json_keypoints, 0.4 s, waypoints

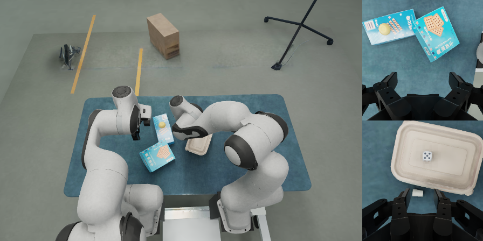R 415 -14 104, -1 -21 -98, -98 18 -3, 39. L 329 251 298, -1 0 -100, -100 -1 1, 85. Camera -111 46 1215, 47 -1 -88, -3 -100 0
{"right": {"points": [416.3, 10.9, 221.0, 444.5, -19.6, 104.6, 386.2, -8.6, 102.8]}, "left": {"points": [330.2, 250.5, 417.6, 276.6, 250.3, 298.1, 381.5, 251.0, 297.1]}}

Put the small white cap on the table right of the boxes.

{"right": {"points": [437.8, 22.2, 135.5, 477.2, -19.6, 17.8, 378.8, 16.8, 18.6]}}
